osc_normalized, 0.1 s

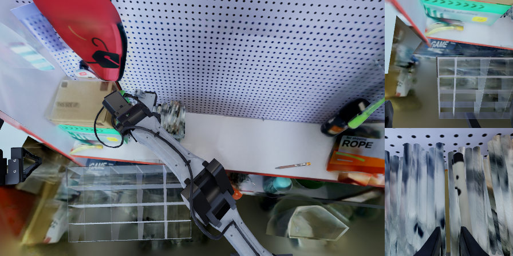R 482 102 104, 59 -10 -80, -16 -99 0, 18. L 266 358 297, 45 -1 -89, 0 -100 1, 98. Camera 108 -30 706, 48 -2 -88, -5 -100 0

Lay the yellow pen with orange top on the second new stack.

[-0.074, 0.004, 0.002, 0.001, 0.022, -0.001, 0.65, 0.000, 0.000, 0.000, 0.000, 0.000, 0.000, -1.00]
